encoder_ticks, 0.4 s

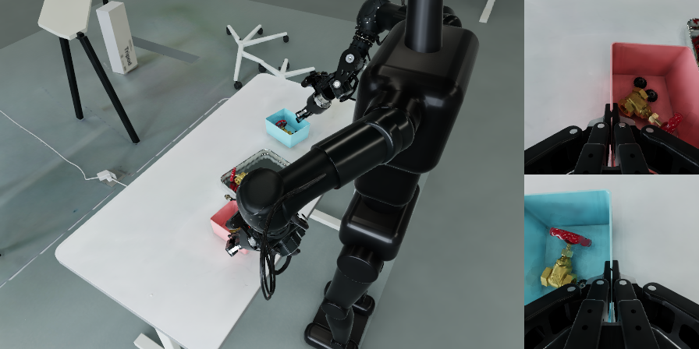R joints 68 -32 -32 92 -39 -33 -35, 392 -288 55, 57 -13 -81, -34 -94 -8, 3. L joints -54 50 38 -99 84 36 22, 320 299 53, 69 -19 -70, -18 -98 9, 3. Camera -94 826 956, 36 -61 -70, -87 -49 -2
2823,1684,1685,3092,1606,1673,1648,3,1434,2617,2479,922,3009,2462,2300,3

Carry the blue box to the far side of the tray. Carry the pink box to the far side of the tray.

2838,1673,1685,3112,1606,1676,1637,0,1407,2639,2486,890,3011,2444,2306,0
